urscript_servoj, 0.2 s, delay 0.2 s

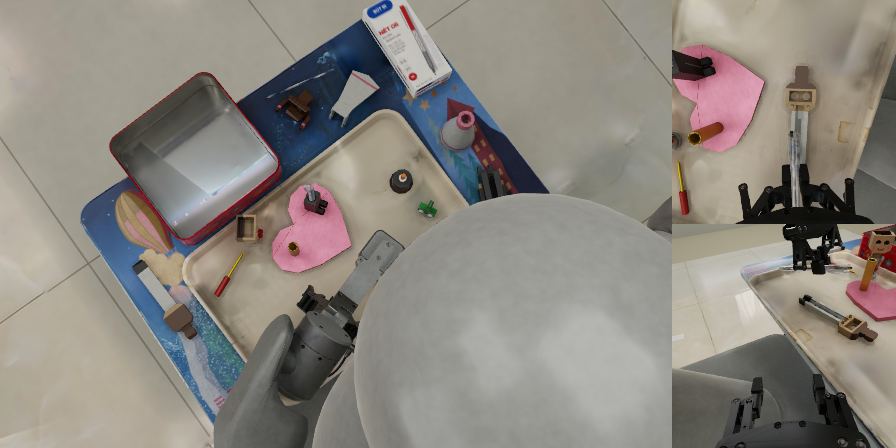R joints -10 41 -86 -58 1 -56 -22, 33 -104 45, 41 85 -34, 90 -44 0, 47. L joints 8 31 58 -110 14 60 -19, 164 35 79, 16 -26 -95, -94 -33 -7, 8. Camera 107 74 1241, 13 -9 -99, -59 -81 0
servoj([-0.1778, 0.7149, -1.4942, -1.0108, 0.0134, -0.9854, -0.3921]) # right
rq_move(84) # right
servoj([0.1430, 0.5331, 1.0080, -1.9233, 0.2430, 1.0499, -0.3397]) # left
rq_move(227) # left

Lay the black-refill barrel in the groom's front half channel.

rq_move(80) # right
servoj([0.0412, 0.4058, 1.0671, -1.7871, 0.4555, 1.1904, -0.5767]) # left
rq_move(246) # left
